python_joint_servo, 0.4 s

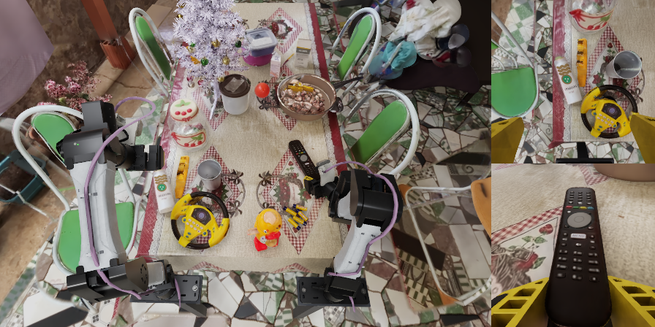R joints -10 113 28 55 -32 -18, 394 -234 14, 81 39 -44, 44 -90 0, 47. L joints 14 76 98 -84 7 10, 269 296 311, 46 -1 -89, 3 -100 2, 94. Camera -138 -4 945, 53 2 -85, 2 -100 -1
right.servo_j([-0.182, 1.976, 0.480, 0.952, -0.563, -0.313])
right.gripper.move(0.047)
left.servo_j([0.238, 1.334, 1.703, -1.469, 0.114, 0.176])
left.gripper.move(0.094)

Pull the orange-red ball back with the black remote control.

right.servo_j([-0.165, 1.741, 0.506, 0.697, -0.548, -0.301])
right.gripper.move(0.003)
